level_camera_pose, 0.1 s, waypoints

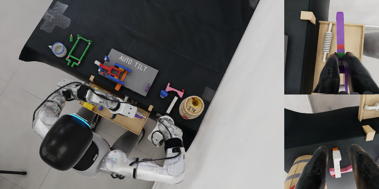R 98 1160 104, 3 97 24, -82 -11 56, 28. L -55 1169 138, 47 86 -19, -36 -1 -93, 10. Camera 1220, 0 98 19, 100 0 0
R524790276503597524418489556028 L486792285547586481464499407010

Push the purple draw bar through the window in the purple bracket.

R523790279496596529428478565029 L489786292546587481463499407000
